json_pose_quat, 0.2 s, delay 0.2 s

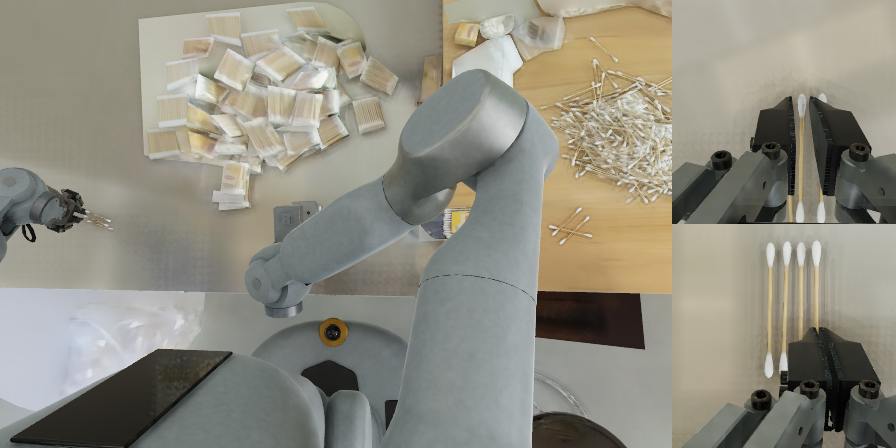R 350 -2 -35, 43 1 -90, 1 -100 -1, 4. L 381 570 -33, 13 35 -93, 94 -34 0, 12. Camera 156 -196 850, 22 17 -96, 4 -99 -17
{"right": {"position": [0.350, -0.002, -0.035], "rotation": [0.004, -0.975, -0.002, -0.220], "gripper": 0.004}, "left": {"position": [0.381, 0.570, -0.033], "rotation": [0.107, -0.803, -0.566, -0.155], "gripper": 0.012}}

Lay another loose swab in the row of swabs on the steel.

{"right": {"position": [0.351, -0.002, -0.039], "rotation": [0.003, -0.975, -0.005, -0.222], "gripper": 0.001}, "left": {"position": [0.381, 0.570, -0.038]}}
